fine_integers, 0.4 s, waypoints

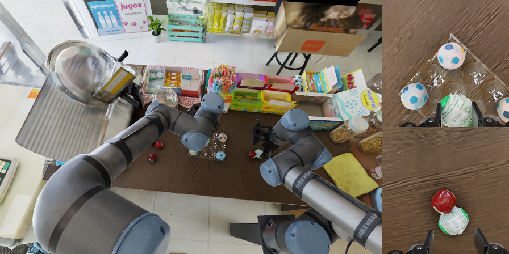R 353 -311 67, 0 0 -100, 96 -29 0, 52. L 414 -42 83, -1 0 -100, 55 -83 -1, 37. Camera 67 48 939, 43 -3 -90, -3 -100 2
35314,-31075,6730,-25234,-18688,49,5199,41426,-4217,8341,-30022,-9066,57,3731

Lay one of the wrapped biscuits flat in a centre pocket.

35615,-30888,2955,-24437,-19746,2,5247,41387,-4114,3734,-30027,-9063,57,3710
